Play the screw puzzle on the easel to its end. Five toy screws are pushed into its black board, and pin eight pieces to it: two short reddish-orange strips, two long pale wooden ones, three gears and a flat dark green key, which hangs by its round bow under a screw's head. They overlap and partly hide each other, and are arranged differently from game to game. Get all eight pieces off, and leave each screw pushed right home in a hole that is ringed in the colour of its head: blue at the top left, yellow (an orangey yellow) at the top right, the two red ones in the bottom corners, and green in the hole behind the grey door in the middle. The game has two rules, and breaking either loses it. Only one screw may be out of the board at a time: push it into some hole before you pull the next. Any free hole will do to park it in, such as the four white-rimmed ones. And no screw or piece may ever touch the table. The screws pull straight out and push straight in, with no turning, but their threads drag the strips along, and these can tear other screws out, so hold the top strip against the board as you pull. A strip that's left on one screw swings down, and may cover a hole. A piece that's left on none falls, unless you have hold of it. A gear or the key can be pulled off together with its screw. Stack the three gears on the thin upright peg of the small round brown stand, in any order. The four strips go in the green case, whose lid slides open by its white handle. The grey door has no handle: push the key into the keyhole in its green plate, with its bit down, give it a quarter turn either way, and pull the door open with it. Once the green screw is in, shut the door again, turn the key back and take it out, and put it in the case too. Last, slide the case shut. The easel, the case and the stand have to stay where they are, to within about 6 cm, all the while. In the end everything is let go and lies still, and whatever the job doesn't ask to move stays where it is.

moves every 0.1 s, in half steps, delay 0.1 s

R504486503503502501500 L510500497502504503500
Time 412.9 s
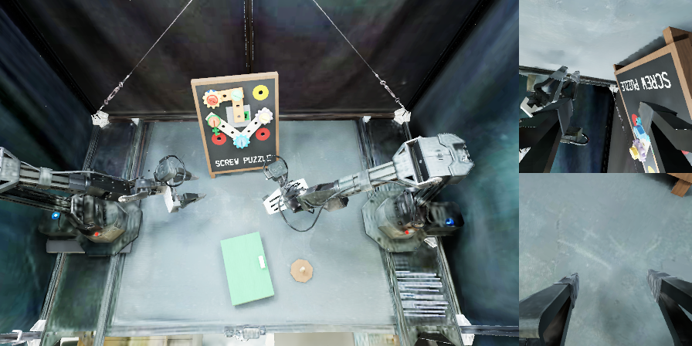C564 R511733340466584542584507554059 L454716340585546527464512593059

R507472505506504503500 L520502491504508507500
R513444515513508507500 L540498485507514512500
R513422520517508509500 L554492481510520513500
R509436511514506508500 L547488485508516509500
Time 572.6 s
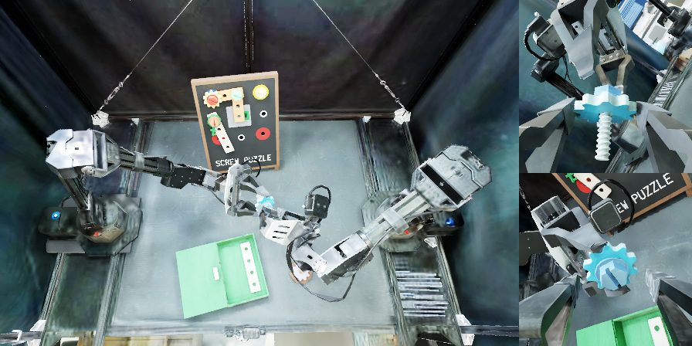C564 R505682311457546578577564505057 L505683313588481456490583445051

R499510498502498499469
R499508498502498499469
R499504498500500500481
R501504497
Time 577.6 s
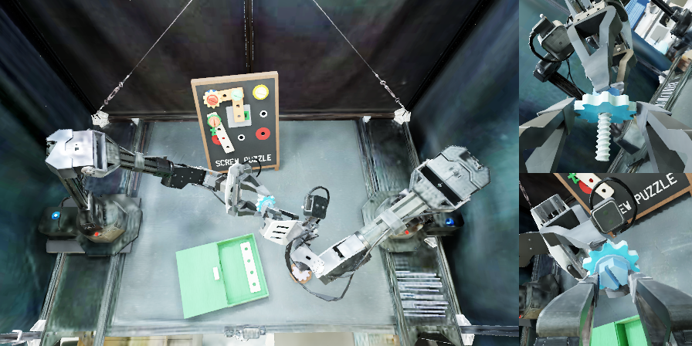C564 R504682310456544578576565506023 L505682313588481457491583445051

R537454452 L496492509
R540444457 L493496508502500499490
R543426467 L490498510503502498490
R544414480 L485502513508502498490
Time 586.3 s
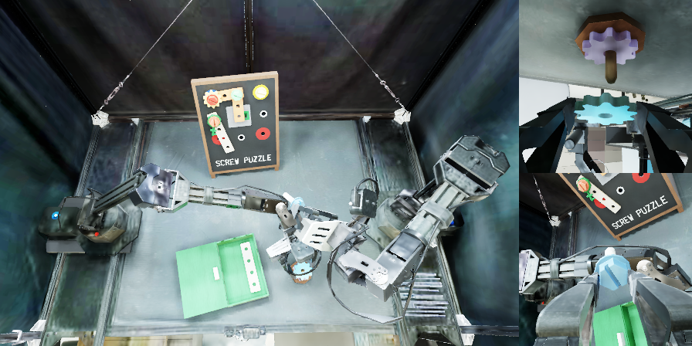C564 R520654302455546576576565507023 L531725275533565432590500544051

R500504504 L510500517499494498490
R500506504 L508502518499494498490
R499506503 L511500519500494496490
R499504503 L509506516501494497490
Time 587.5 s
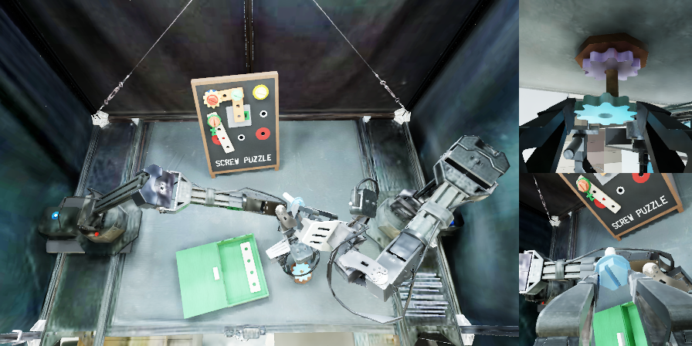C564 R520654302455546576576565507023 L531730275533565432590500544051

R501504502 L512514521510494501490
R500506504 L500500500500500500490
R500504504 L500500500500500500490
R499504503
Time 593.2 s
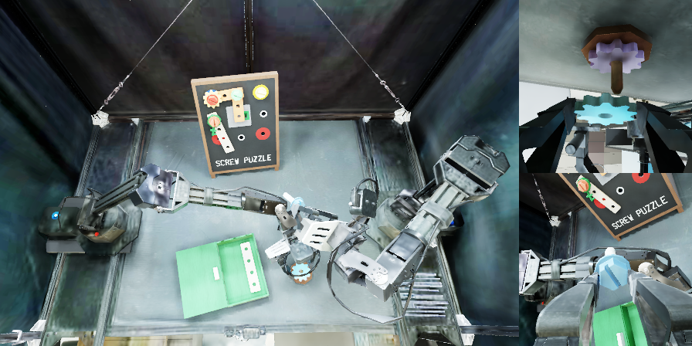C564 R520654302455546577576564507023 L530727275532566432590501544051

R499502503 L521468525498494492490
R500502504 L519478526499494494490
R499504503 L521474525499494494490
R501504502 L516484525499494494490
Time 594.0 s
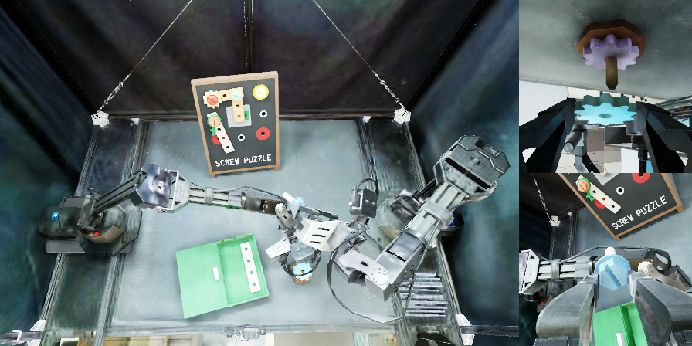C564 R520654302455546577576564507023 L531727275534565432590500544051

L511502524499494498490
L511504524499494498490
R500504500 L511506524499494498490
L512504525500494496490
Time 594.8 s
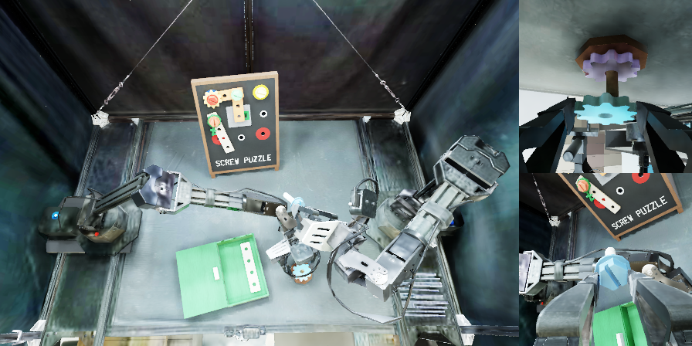C564 R520654302455545577576564507023 L531730275532568434590500544051

L512514518528496509490
L500500500500500500490
L500500500500500500490
L501502506
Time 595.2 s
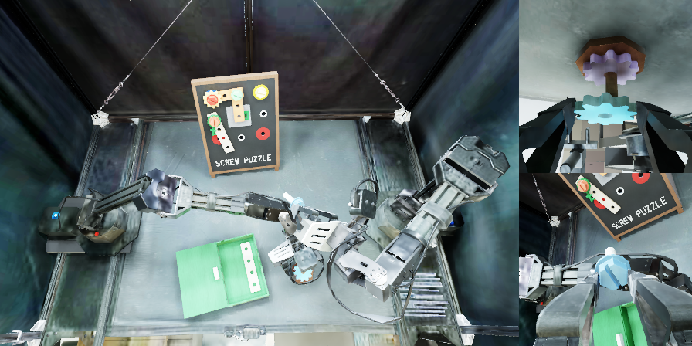C564 R520654302455545577576564507023 L531730275530573439590500544051

L500502504
L503500505
L503492505
L507482508
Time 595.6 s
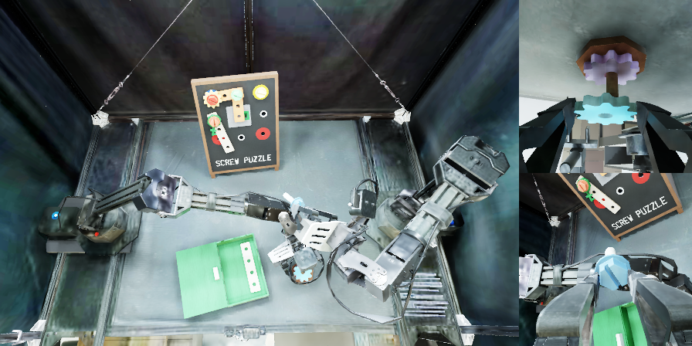C564 R520654302455545577576564507023 L531730275530574440590500544051

L505482509499498498490
L507476512497496495490
L508470514492496493490
L510462517488494491490
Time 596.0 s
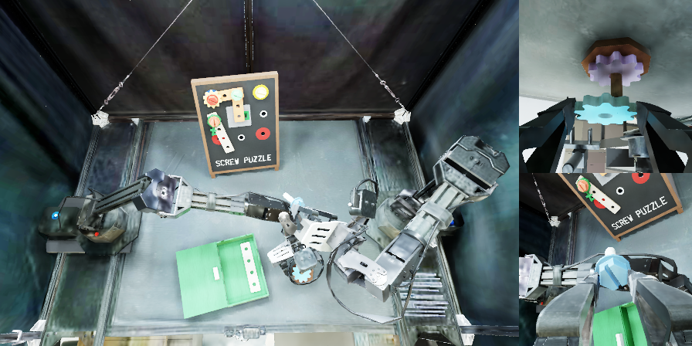C564 R520654302455545577576564507023 L530730275528574439590501543051

L510458522487494489490
L513454523486494487490
L514456529489492488490
L517456530490492490490
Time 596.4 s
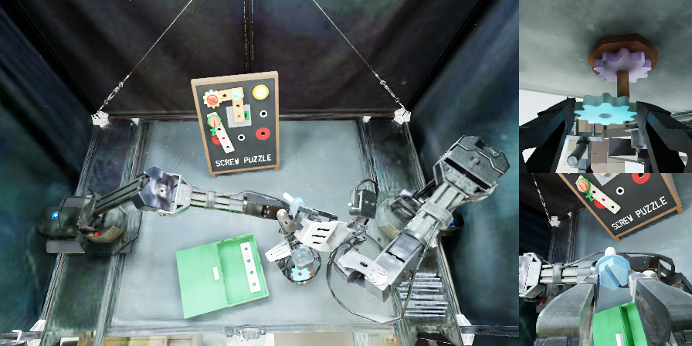C564 R520654302455545577576564507023 L529730274529569434591503542051

L517460527494492490490
L515464526498492492490
L513470523499494494490
L511474519499494494490
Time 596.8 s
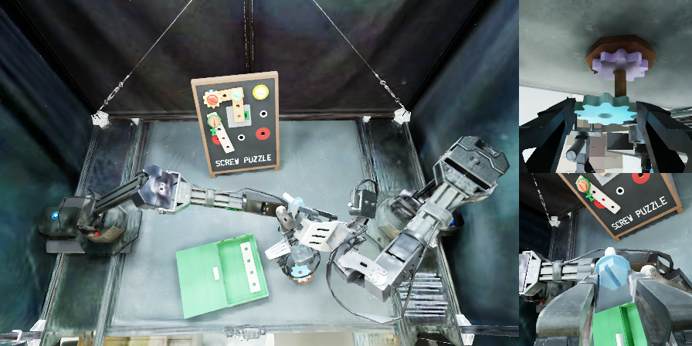C564 R520654302455545577576564507023 L529729275530567433590503543051

L512476516499494494490
L512474516499496494490
L514470517499496494490
L514472517499496494490
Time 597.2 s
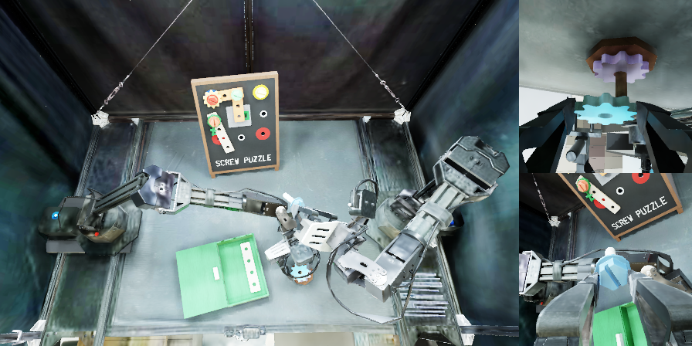C564 R520654302455545577576564507023 L529730275530567432590503543051

L514472517499494494490
L516472516499494494490
L515472519499494494490
L515472519501494493490
L515472519501494493490
L517470518499494494490
L516470516499494494490
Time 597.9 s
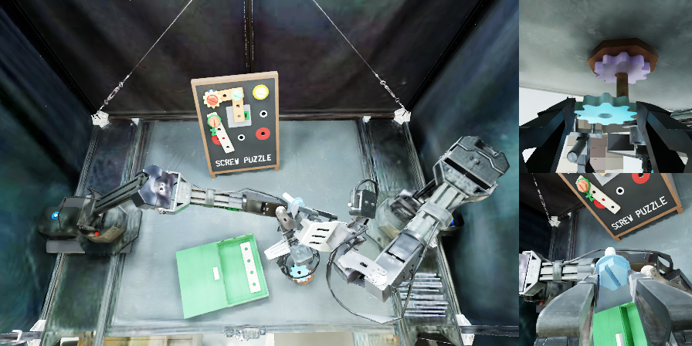C564 R520654302455545577576564507023 L529730275529568432590503543051

L515470515498494492490
L514472517499494494490
L514470517499494494490
L514470517499494494490
L514470517499494494490
L514470517499496494490
L514470517499496494490
L517470518499494494490
L516472516501494493490
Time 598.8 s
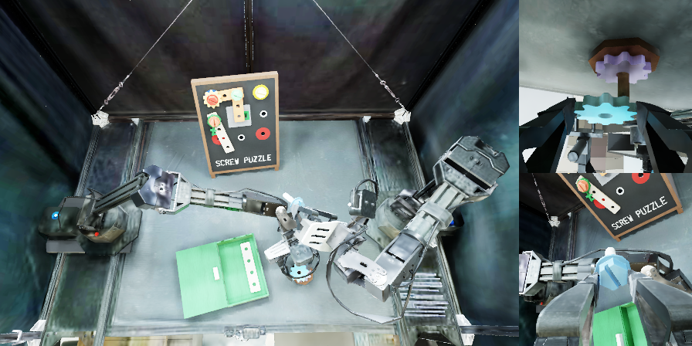C564 R520654302455545577576564507023 L529730275529568432590504543051

L516472516500494491490
L517470518498494492490
L516470516499494494490
L514470517499494494490
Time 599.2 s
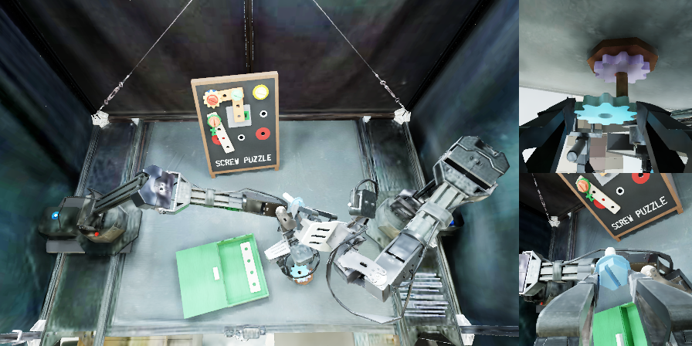C564 R520654302455545577576564507023 L529730275530568432590503543051

L514470517499494494490
L514470517499494494490
L518468520498494492490
L521460521499494489490
L523458524499492489490
L524452526498492488490
L525450528498492488490
L526444529497492486490
L528442533497492486490
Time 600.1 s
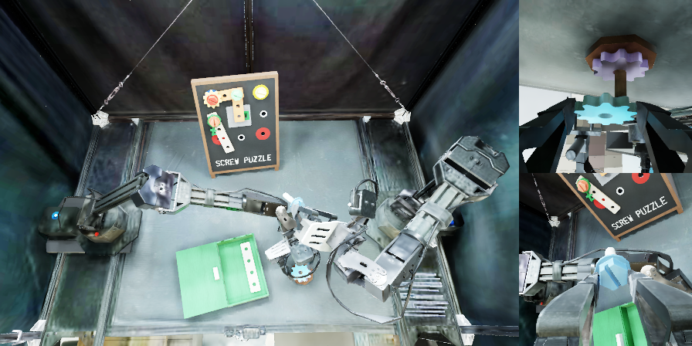C564 R520654302455545577576564507023 L530729275531567432590503544051

L528438534498492485490
L527444531499492487490
L525450528499492487490
L522462527499492489490
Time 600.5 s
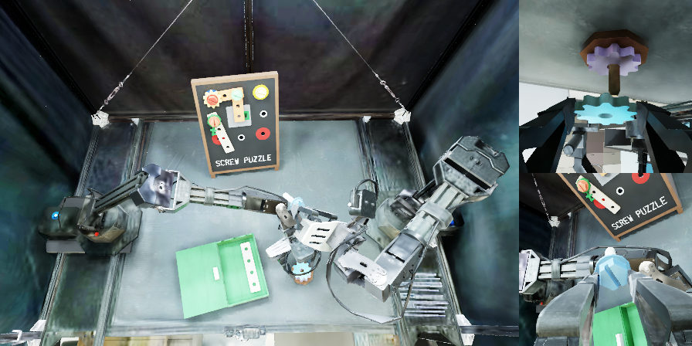C564 R520654302455545577576564507023 L530728276532566432590502544051

L519470526500494491490
L519476526499494494490
L517476527499494494490
L516482525499494494490
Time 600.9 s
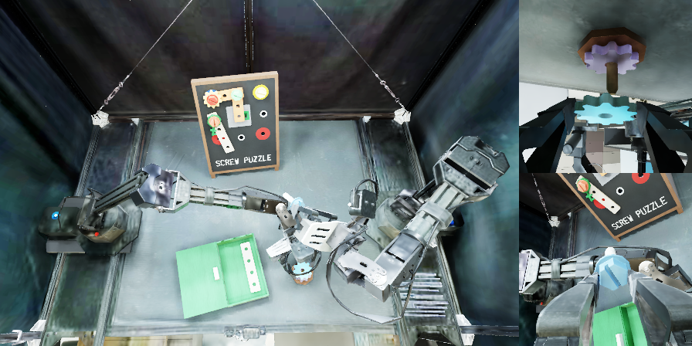C564 R520654302455545577576564507023 L531727276533566432590501544051

L516486528499494494490
L516488528500494496490
L512496525500492496490
L514502524500492496490
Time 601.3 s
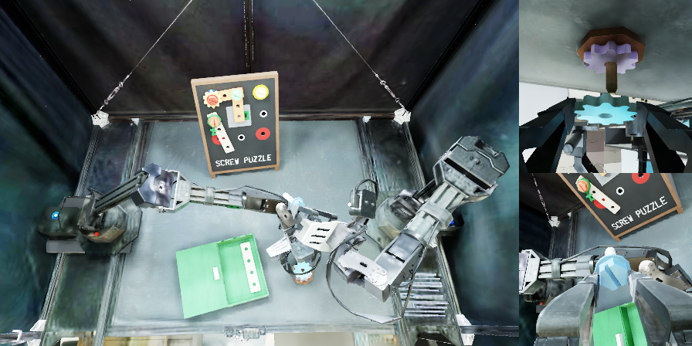C564 R520654302455545577576564507023 L531727276533565432590500544051

L513500523498494497490
L511502524498494497490
L512504525498494497490
L512502525500492496490
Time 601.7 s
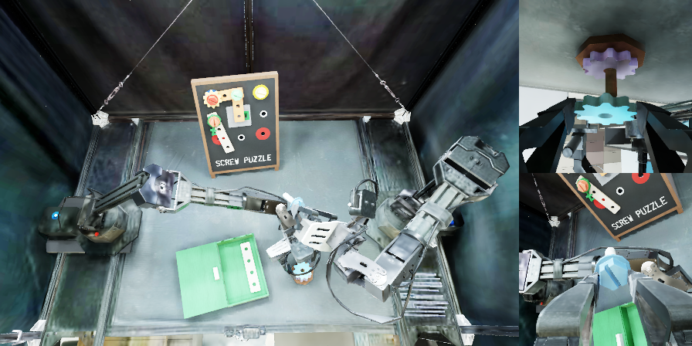C564 R520654302455545577576564507023 L531729276533565432590500544051

L513502523503494498490
L514502517507494501490
L513504515516496505490
L512508514524496510490
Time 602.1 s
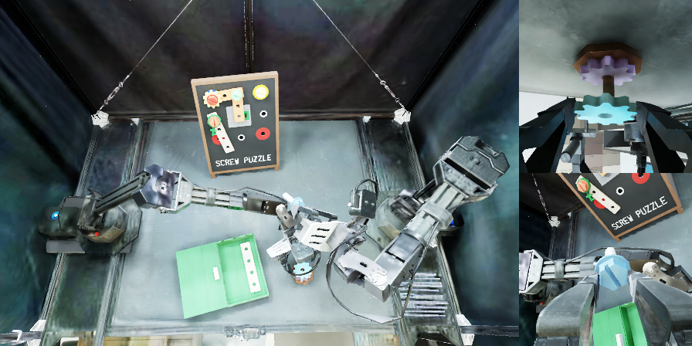C564 R520654302455545577576564507023 L532731277533567434589500545051

L511512515529496511490
L509508516531498510490
L513502515523496503490
L512500514513498499490
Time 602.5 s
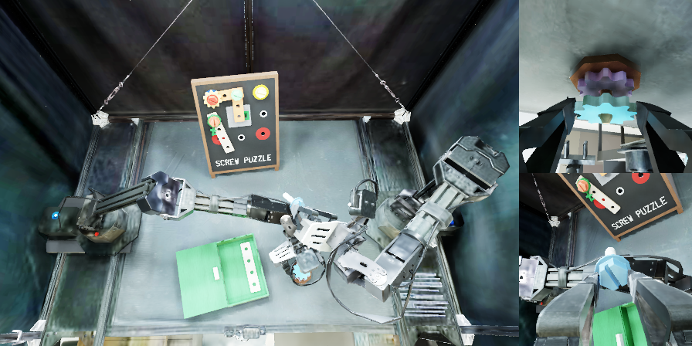C564 R520654302455545577576564507023 L531735277526580446590501544051

L515498510507496496490
L516494512503496496490
L514494508500496496490
L512500509500496496490
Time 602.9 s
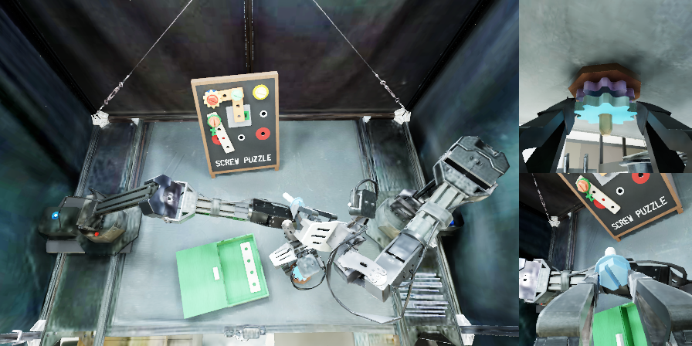C564 R520654302455545577576564507023 L531737277525583450590500544051

L512502509
L510508510
L508512509
L508516509
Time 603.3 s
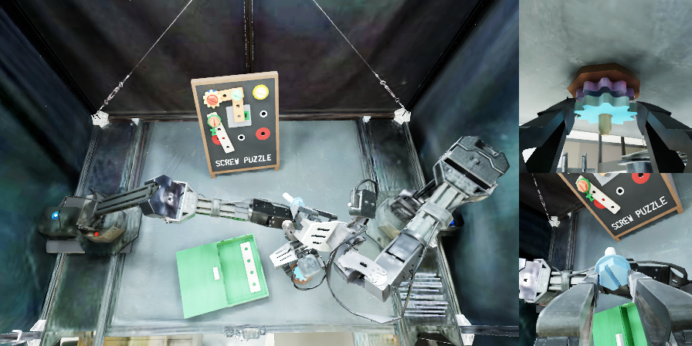C564 R520654302455545577576564507023 L532737277526582449590499544051

L500500500500500500490
L500500500
hold
hold
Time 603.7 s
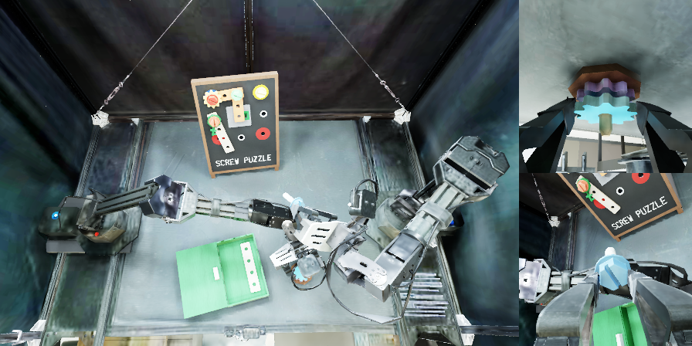C564 R520654302455545577576564507023 L532737277526582449590499544051

hold
hold
hold
R491502509501504497490 L504500503499498498514
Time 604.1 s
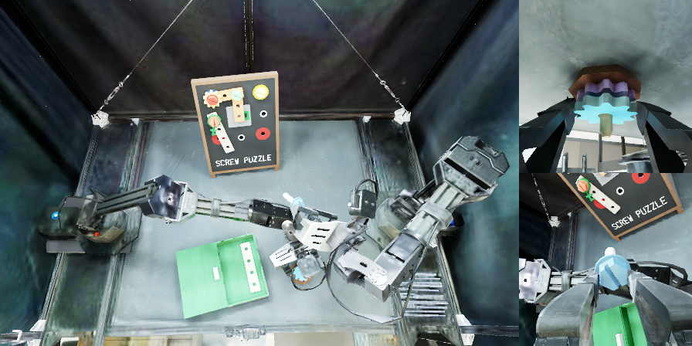C564 R520654302455545577576564507023 L531737277526582449590499544051

R482502521501508497490 L501500502500500500508
R468504545501512493490 L501500502500498500507
R459504557501514490490 L504492503
R457506563501514490490 L506480503
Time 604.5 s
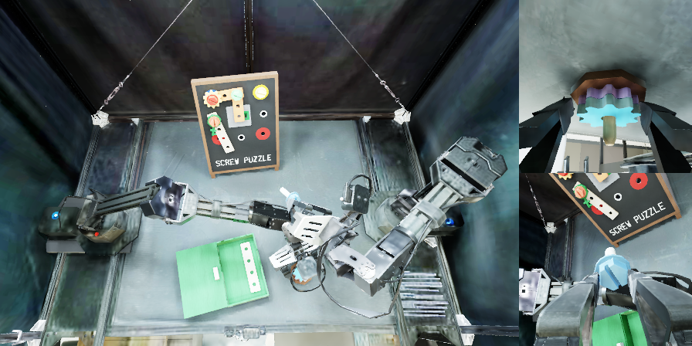C564 R517655306460546579578562504023 L531739276525583449590500544058

R460506559500512491490 L507472505500498496500
R471504539499506494490 L508460509
R480500522501504497490 L510448513497498495500
R491500508 L508430514497498495500
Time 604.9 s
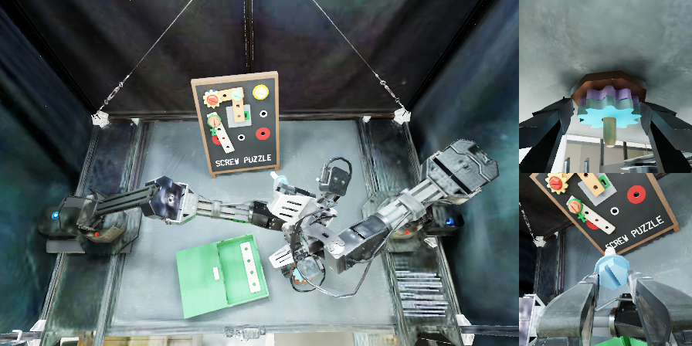C564 R511656316467547582581559498023 L530739276524583450590500543058

R494498501 L512412516498496492500
R496496500 L510400517500496491500
R496496500 L507394521501496490500
R496496500 L491406517509498495500
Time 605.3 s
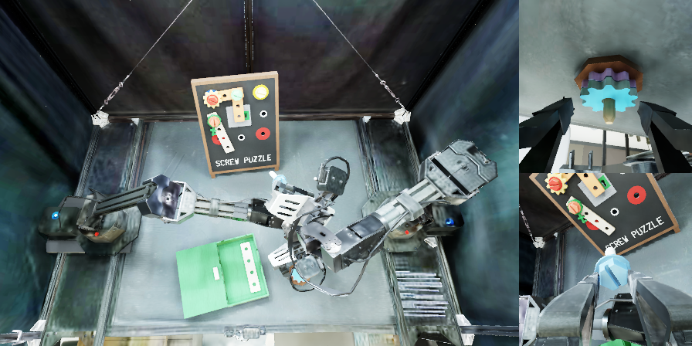C564 R511656316468547582581558498023 L529733276522584450590502543058

R496496500 L476416514515498498500
R496496500 L451430511526500501500
R496498500 L434440509533502502500
R496498500 L422450512537504505500
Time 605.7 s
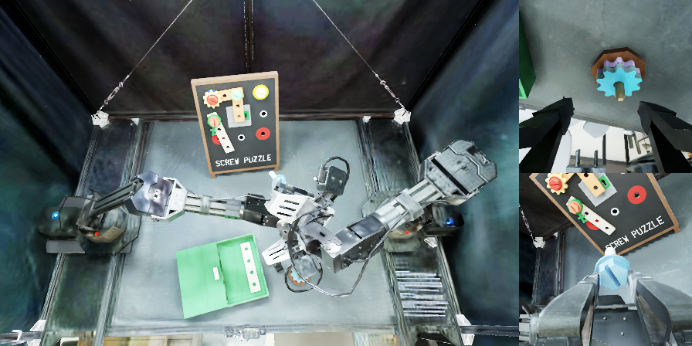C564 R510656316468547582581558498023 L523725278519590460591500542058

L421454514538504506500
R497496499 L448460518527502503500
R496498505 L448462518527500503500
R492500507501500497490 L438462521532500505500
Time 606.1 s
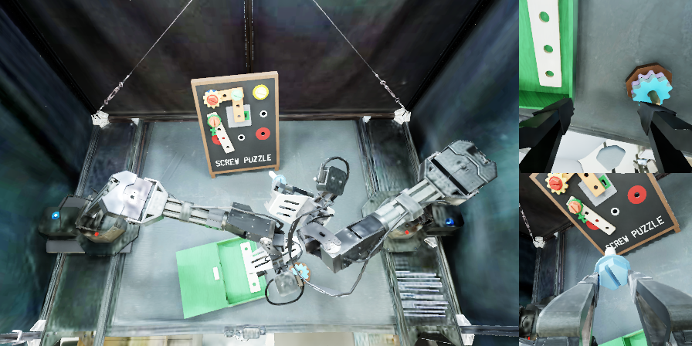C564 R510656316468547582581558498023 L510722278512597479592497538058

R495500507 L451464518526500501500
R485510522500504496490 L445464512527502503500
R477518536502508495490 L436466520532500505500
R478516531500508496490 L451468518527500503500
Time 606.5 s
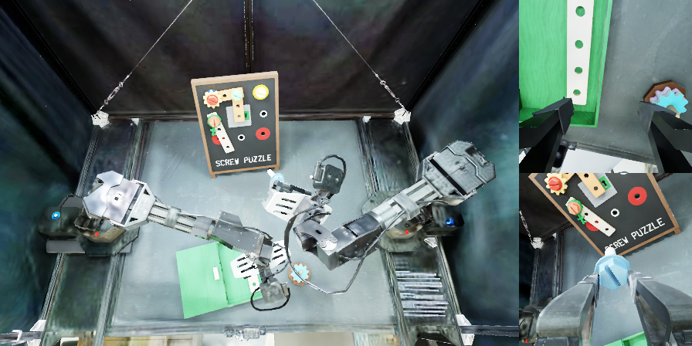C564 R509657318469548582582557498023 L500720280507600497593495536058

R475522541501510493490 L454468516524502502500
R469528547500510491490 L451470523525500504500
R464532555501512490490 L450468526527500503500
R463536562501514490490 L452468529527500503500
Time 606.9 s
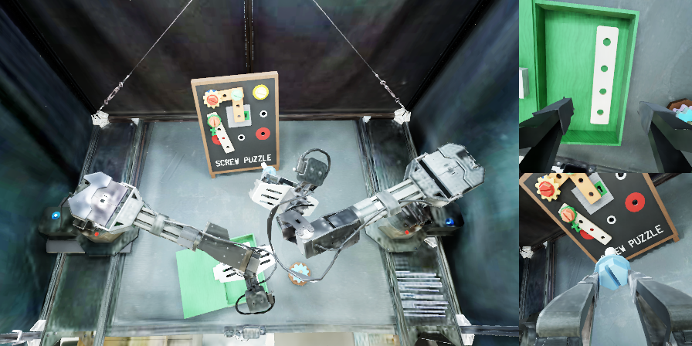C564 R503662327478548585585552492023 L489717282501599516594494533058

R463538560500514491490 L452468529528502505500
R462542558500514491490 L451468535528500505500
R475526541501510493490 L469474527519498501500
R474530540501510493490 L469474531519498501496
